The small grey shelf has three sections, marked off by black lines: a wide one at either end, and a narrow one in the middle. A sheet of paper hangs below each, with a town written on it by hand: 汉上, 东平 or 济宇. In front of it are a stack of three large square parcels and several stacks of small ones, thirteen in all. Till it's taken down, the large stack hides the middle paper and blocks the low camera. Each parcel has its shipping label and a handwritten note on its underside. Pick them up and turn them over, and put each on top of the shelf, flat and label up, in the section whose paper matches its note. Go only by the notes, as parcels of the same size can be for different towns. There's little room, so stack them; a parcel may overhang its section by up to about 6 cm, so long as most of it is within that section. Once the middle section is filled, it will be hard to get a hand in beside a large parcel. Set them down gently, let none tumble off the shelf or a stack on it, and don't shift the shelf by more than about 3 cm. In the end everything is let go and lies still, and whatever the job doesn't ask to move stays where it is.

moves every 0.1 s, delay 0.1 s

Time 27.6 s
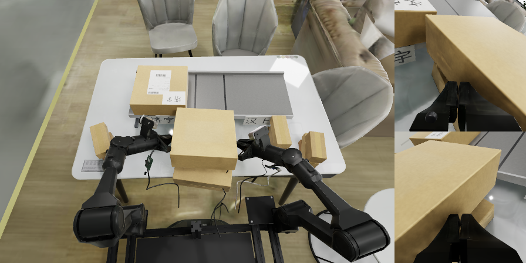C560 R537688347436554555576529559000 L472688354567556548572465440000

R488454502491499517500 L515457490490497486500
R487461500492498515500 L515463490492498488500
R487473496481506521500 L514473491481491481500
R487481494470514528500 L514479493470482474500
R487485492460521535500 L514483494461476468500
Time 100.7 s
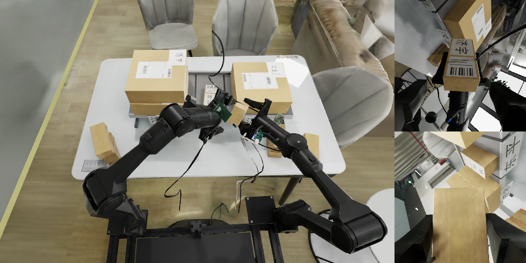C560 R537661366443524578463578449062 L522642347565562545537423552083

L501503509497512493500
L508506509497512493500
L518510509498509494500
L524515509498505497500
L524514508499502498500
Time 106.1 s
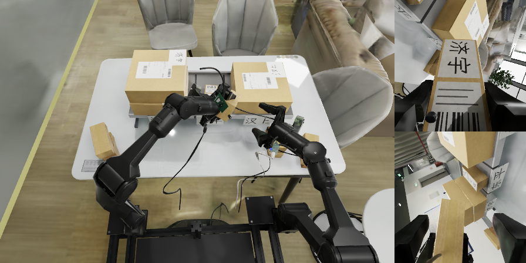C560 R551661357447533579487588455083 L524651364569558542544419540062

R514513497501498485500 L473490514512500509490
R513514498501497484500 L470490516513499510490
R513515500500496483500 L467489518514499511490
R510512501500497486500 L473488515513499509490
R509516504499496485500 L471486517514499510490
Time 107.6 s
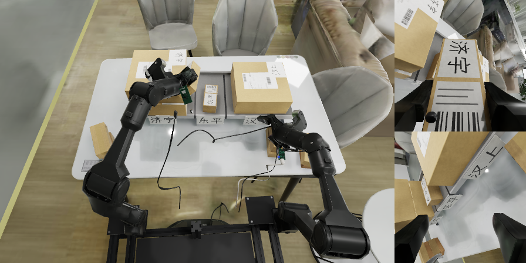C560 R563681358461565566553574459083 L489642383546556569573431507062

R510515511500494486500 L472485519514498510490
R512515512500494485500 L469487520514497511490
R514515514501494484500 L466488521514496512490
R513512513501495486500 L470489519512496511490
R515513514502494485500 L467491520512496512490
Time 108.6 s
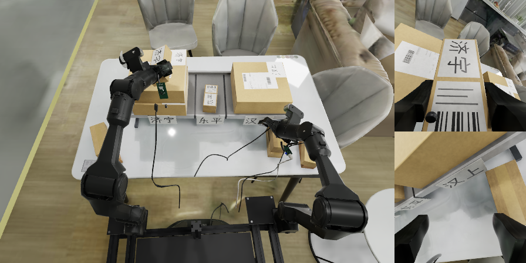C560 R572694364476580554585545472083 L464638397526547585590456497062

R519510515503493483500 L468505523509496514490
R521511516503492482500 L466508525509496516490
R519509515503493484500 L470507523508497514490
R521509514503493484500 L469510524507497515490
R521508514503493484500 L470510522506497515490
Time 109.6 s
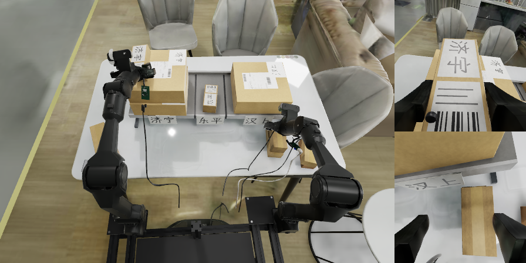C560 R584704370493588548599513491083 L443648409508543590599487497062

R512499510504497492500 L486501510505498507490
R511498509504498492500 L488500509504499505490
R510497509504498493500 L489498508504499506490
R510497508505498493500 L489497508504499506490
R509497508505498494500 L491497507505499505490
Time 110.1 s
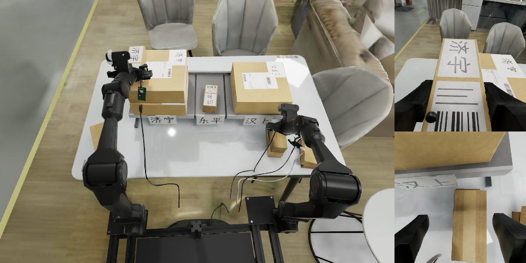C560 R587706371497588547600506496083 L438651412505542590600495497062

R509497508505498494500 L490497507505498505490
R508496507505499495500 L492496506504499504490
R506495507505499496500 L495494505504499502490
R506494506505500496500 L496493504504499502490
R505494506505500497500 L497492503504499502490
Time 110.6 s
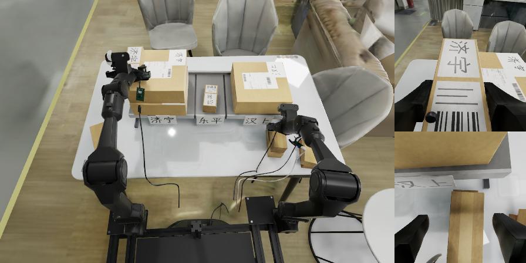C560 R588706372498588547600503498083 L436653413503542591600498498062

R505494506505500497500 L498492503504499501490
R504494506505500497500 L498492503504499501490
R504495505504500498500 L498493503503499502490
R503496502503501498500 L499495502
R501498500 L499497501
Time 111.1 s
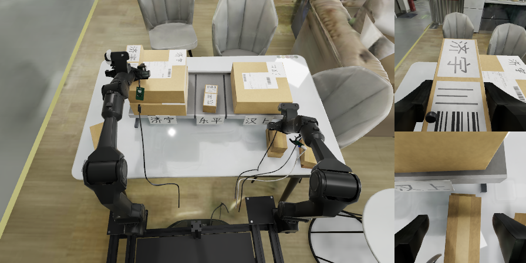C560 R589706374500587549600501498083 L435651413502540592600499499062

L500497500
R498499499 L500496500
R498499499 L501497500
L501498500
hold
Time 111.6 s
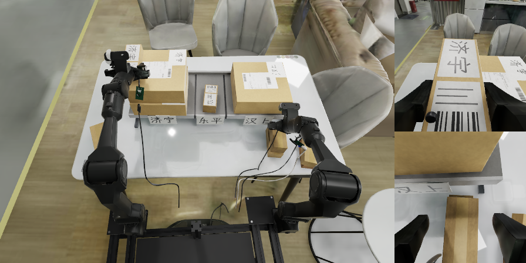C560 R590705374502586551600500497083 L435651414501539592600500499062

hold
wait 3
R501515500499504501500 L501506502495501500490
R501529501499508501500 L502513505490501500490
R502539504500507501500 L502521506485501500490
R502543508500505500500 L501529505482500500490
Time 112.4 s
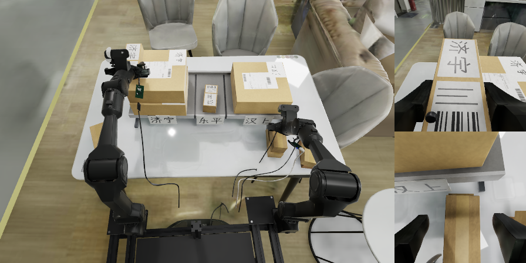C560 R590709373503586550600500493083 L435651415501542591600500499062

R502533509 L501529502485500500490
R502523508 L502527500490500500490
R501512505 L502520498494501500490
R500507503 L503515497496501500490
R500504502500500500466 L503511497
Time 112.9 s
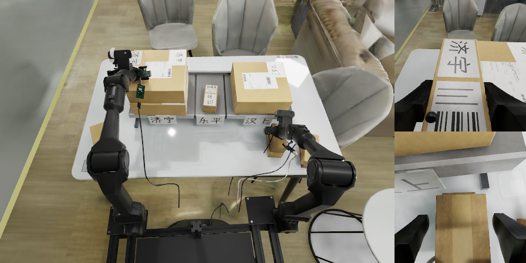C560 R590720375505586550599500489083 L435659416500554584600500500062

R500503501499500500466 L503508498
R501503501499500500479 L503506498
R501503501499500500490 L503505498
R501503501499500500490 L502505498
R500503501499500500490 L503506498
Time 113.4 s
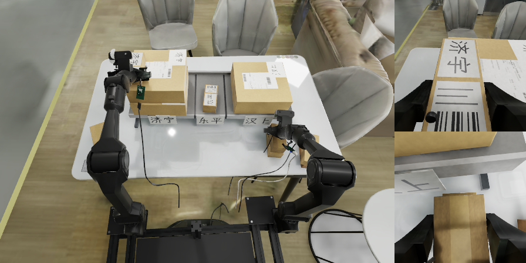C560 R590720376505586551599500489060 L435660416500555584600500500062

R500502500 L502505498499501500523
L502504498499500500523
R500494499 L502503498499500500515
R500487499 L501501498
R495479494500503505490 L499494494
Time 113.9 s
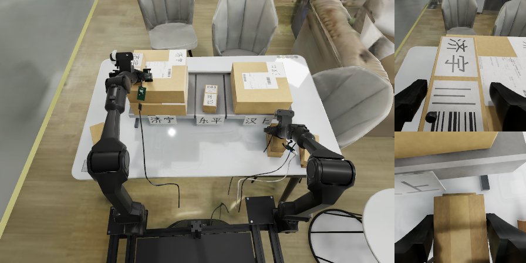C560 R590720376505586551599500489060 L435662416501555583600500499083

R491471491501507510490 L499488490
R485466489502509514490 L498476483500498498500
R483465489503510516490 L496468478501497496500
R486471490503508513490 L495468480501497495500
R485474490503508514490 L494466479502496494500
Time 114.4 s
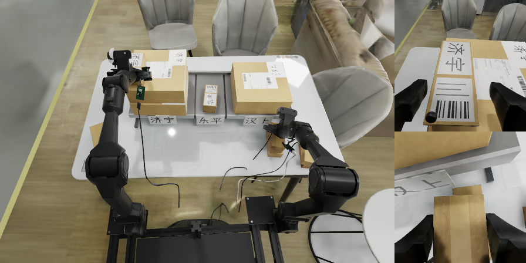C560 R586713372499588548598511482060 L436657412501555584600498499083

R483475490503509515490 L493465478502495492500
R482476490503509516490 L494467478501495491500
R480478491503509517490 L495466476502495490500
R477480491502508518490 L496466475502495489500
R476482491502507518490 L496468475502494489500
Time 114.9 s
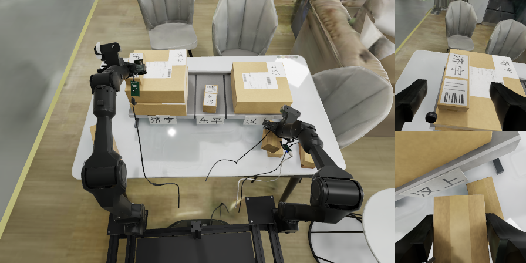C560 R580705369488585551591530471060 L435640403501550586599489505083

R470482492501508520490 L503471473500495487500
R465482493502509523490 L510475471499496484500
R473486494501507518490 L509486480498497488500
R473486495501507519490 L518497484496499487500
R471485497501508520490 L528506486493500486500
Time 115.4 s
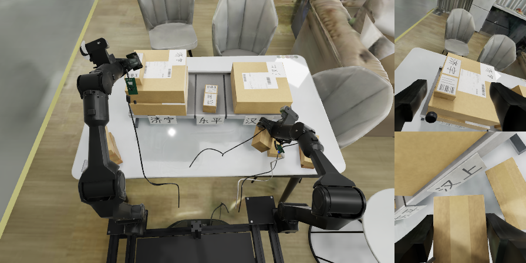C560 R570701368476580554579549463060 L436627393503547588596474511083

R475486497501507517490 L525509490493500488500
R477485498501507517490 L527516491491500489500
R478484499502507517490 L529522492489500490500
R477483499502507518490 L533527492487501489500
R476480498502508519490 L535529490487501489500
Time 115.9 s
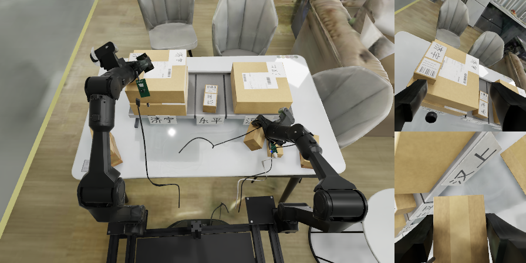C560 R562698367465575557564563456060 L449628386513551585590458512083

R476479498502508519490 L535529488487501489500
R477478498502508519490 L536529487486500489500
R477477498502507520490 L536527486486500489500
R478476497501507520490 L536525485486500489500
R478476496501507520490 L534523485487500490500
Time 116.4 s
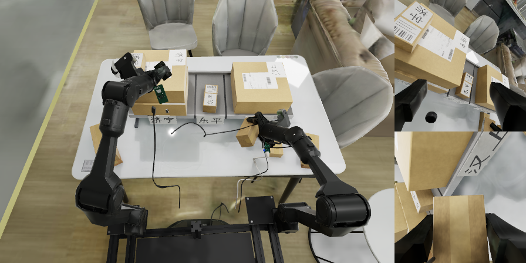C560 R554693367457566561544575451060 L466634379525559577582445516083

R479474496501507520490 L534521484487500489500
R480474495501507520490 L535519483487500488500
R481474495501506520490 L534518484487500489500
R482473495501506520490 L535517483486500489500
R483471495500506521490 L536517482486500488500
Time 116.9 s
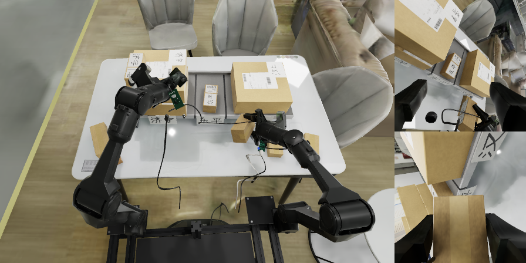C560 R547686366450556567523582448060 L481637371537561570570433522083

R484471495500505520490 L535516483486500489500
R485470495500505520490 L536516482486500489500
R485469495501505520490 L538515482486500489500
R486469495501505520490 L538515482486500489500
R487468494501504521490 L539514482486500489500
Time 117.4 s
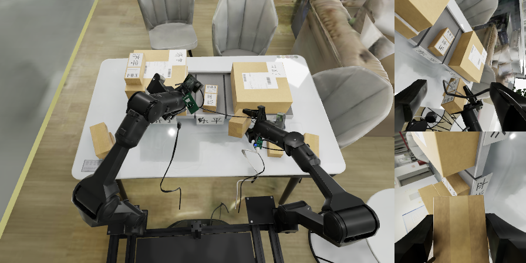C560 R543678366447544572500585447060 L495638361549563561557424532083

R488468493500504521490 L540514483486500489500
R489469493500503520490 L540514485487500489500
R490475493501501515490 L530515492490499493500
R491477493501500513490 L527517494490500495500
R490478492501499512490 L524517494491500497500
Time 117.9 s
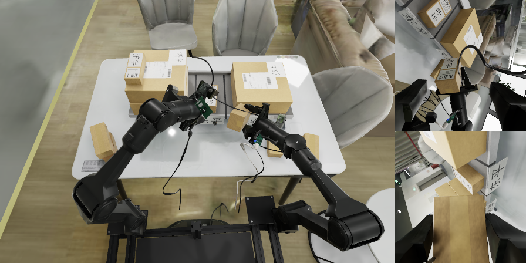C560 R541670366446534577478583448060 L508638352560560553543420541083

R490479491501499512490 L523517494491500498500
R490480491501498512490 L521517495492500498500
R491482492501497510490 L518516498493500500500
R491484492501497509490 L516516500494500500500
R490485492501496508490 L515516501494500501500
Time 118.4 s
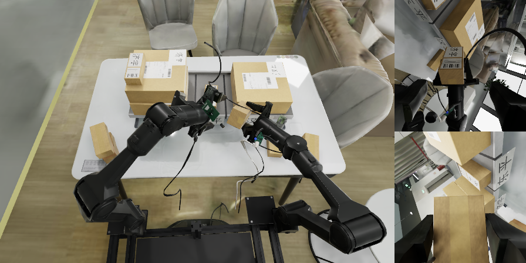C560 R541666366447529580468580450060 L514638348564559549538420547083

R490484491501496508490 L514515501495500501500
R490484491501496508490 L515515500495500501500
R490484491501496508490 L514514500495500501500
R490485492502496506490 L512514502495499501500
R490486492502495506490 L509515505496499503500
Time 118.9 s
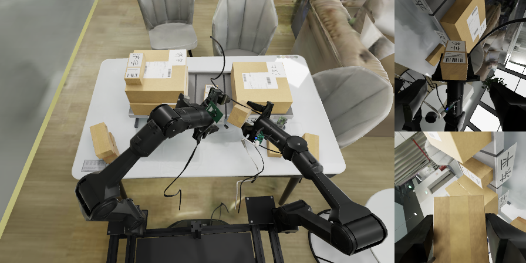C560 R541665366447528580464579450060 L517639346566559547536421549083

R490487492502495505490 L507514506497499503500
R490487492502494504490 L507514506498500504500
R490487492502494504490 L506513506498500503500
R490489492502494504490 L506513506498500503500
R491491494502495503490 L505511505499500503500
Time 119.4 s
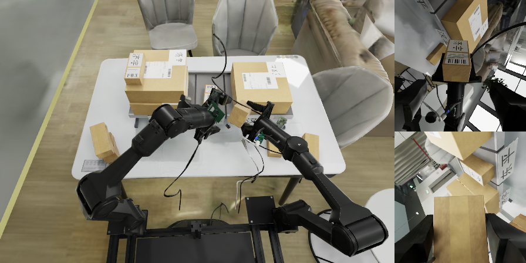C560 R541664366447526580462578450060 L518640346566559546535421551083

R495494497501497501490 L503507503
R497496499 L501503501
R499498500
hold
hold
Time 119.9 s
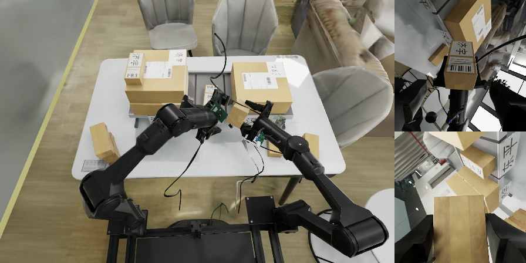C560 R539662364443524578463578449060 L520642347565561545537423552083

hold
hold
L498501503499505497500
L497502505498509494500
L501504508497511493500
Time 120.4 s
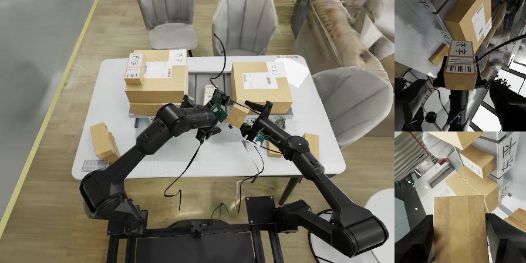C560 R538662364442524578463578449060 L519643347566561543538423551083

L507505508497512492500
L517508509498508493500
L523513509498505495500
L523514508498502497500
L520511505498501498500
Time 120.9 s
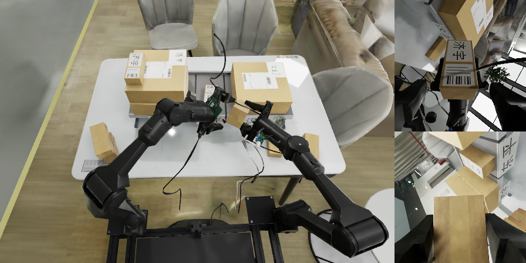C560 R538662364442524578463578449060 L522647352574557535538421548083

L518507502498501497500
L514504501499501497500
L511502501
L509502500
L508501499
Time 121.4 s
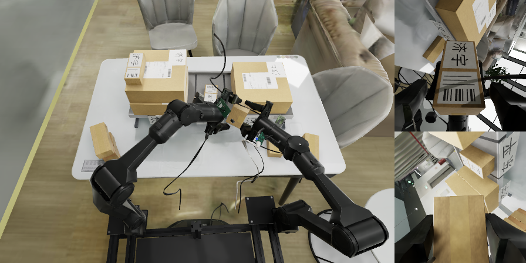C560 R538662364442524578463578449060 L529652355575557535538421548083

L508501499
L508501499
L506499499
L504496498499500498466
L502494497499500498466
